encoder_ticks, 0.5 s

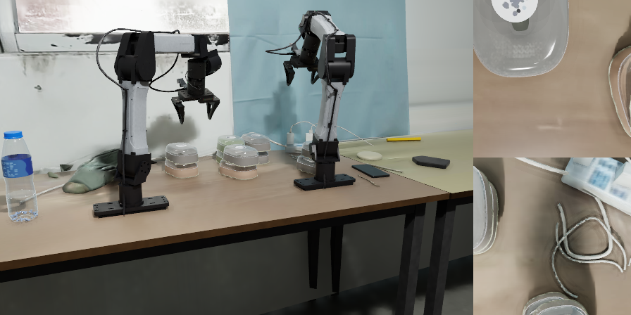R joints -13 76 99 -84 -5 -11, 272 -361 318, 49 -3 -87, -3 -100 2, 98. L joints -54 95 96 -80 -12 -60, 222 61 213, 27 -3 -96, 11 -99 6, 98. Camera -1132 434 429, 90 -35 -25, -36 -93 0
1895,2910,3169,1097,1990,1923,98,1429,3134,3140,1137,1913,1361,98

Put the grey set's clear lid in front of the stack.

1895,2910,3169,1097,1990,1923,98,1341,3295,3284,1144,1931,1221,98
